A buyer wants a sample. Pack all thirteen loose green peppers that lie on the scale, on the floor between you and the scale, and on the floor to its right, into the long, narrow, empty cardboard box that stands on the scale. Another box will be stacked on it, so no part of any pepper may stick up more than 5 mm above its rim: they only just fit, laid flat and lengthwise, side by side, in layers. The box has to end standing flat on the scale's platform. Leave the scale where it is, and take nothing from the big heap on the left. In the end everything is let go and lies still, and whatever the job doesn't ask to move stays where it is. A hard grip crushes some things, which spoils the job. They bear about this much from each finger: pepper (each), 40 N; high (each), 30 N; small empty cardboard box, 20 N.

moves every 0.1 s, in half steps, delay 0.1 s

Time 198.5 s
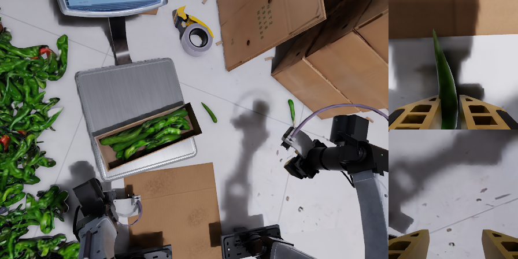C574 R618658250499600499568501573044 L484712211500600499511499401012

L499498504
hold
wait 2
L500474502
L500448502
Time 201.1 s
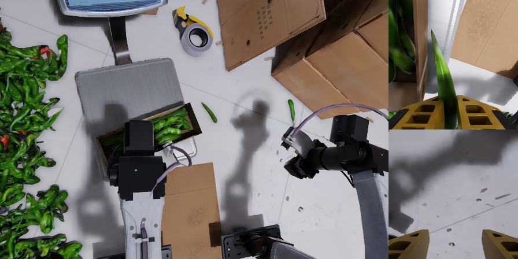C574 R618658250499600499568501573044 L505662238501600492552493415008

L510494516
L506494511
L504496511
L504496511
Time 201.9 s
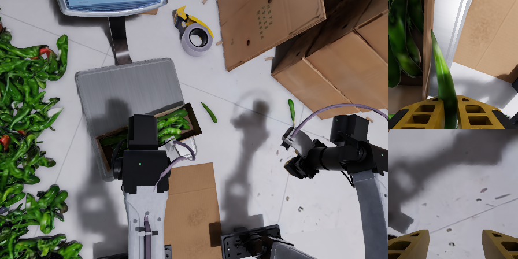C574 R618658250499600499568501573044 L507662240501600492554493416008

hold
hold
L519500523498502498500
L538500546496502497500
L550502558496502497500
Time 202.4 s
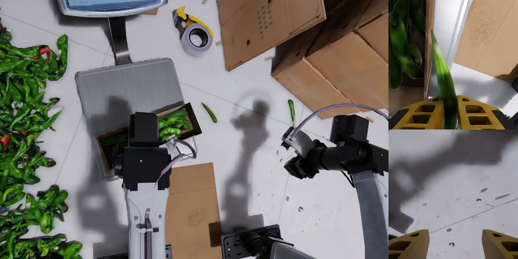C574 R618658250499600499568501573044 L508661243502600491553492415008

L554504559496502497500
L554502561497500495500
L550502558
L552504558497500495500
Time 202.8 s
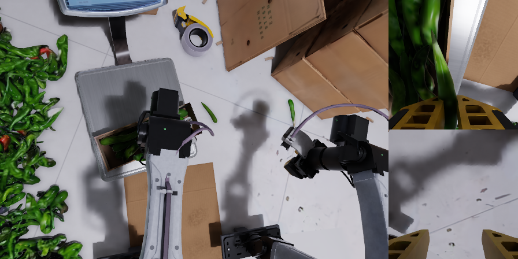C574 R618658250499600499568501573044 L517662253503599489550489414008

L554504561494500497500
L548504556
L538522542497500495500
L528536530495502495500
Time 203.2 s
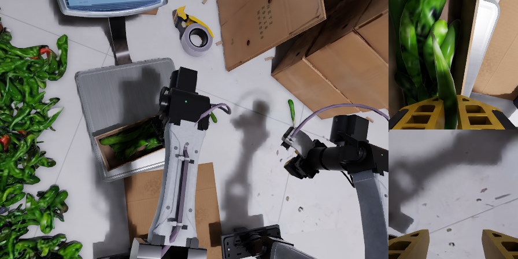C574 R618658250499600499568501573044 L525662263505599487549486414008

L516546517
L509552507
L504546501
L502546488
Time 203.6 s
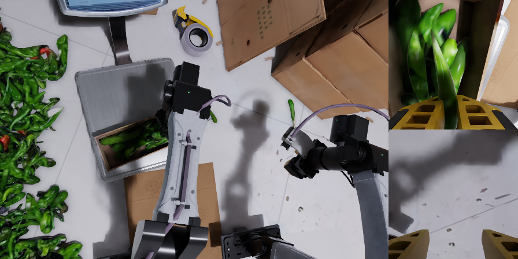C574 R618658250499600499568501573044 L528668268506599487548485414008

L499544482492500501500
L499542482492500501500
L501538482492500501500
L500536484494500501500
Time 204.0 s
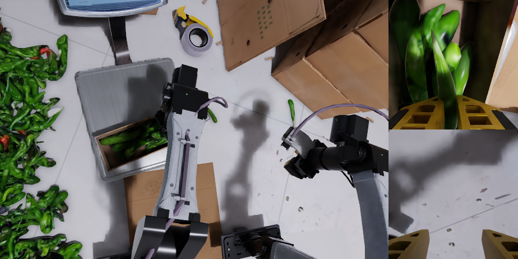C574 R618658250499600499568501573044 L528672268507599487548485414008

L498530484494500501508
L499526482491500503508
L498520484492500501505
L500520486494500501500
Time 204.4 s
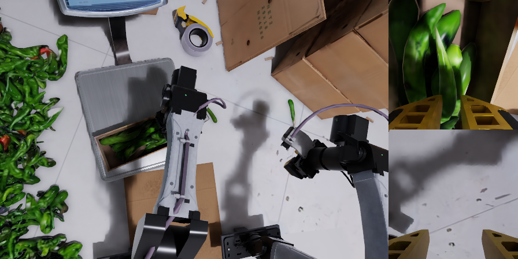C574 R618658250499600499568501573044 L528673268507599487548485414016

L500520486494500501500
L498520486494500501500
L499494492494500501500
L502468500
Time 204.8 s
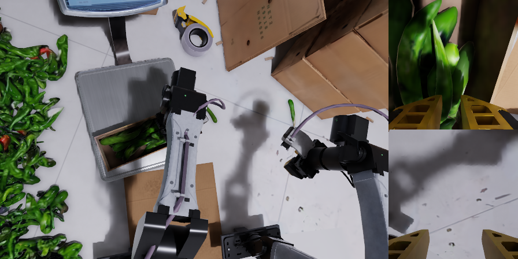C574 R618658250499600499568501573044 L528675267507599485548484414016

L503430507506500499500
L505402521519500497500
L504418517519500497500
L503436519519500497500
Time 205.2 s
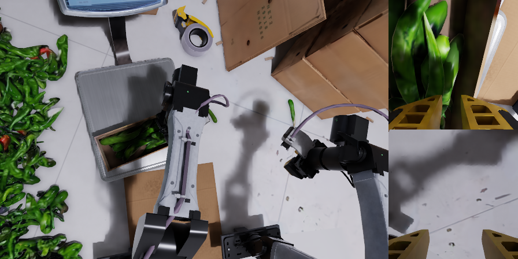C574 R618658250499600499568501573044 L528670265506598481549481415016

L502450512517500496500
L502454512514500498500
L502454510514500498500
L502454510514500498500
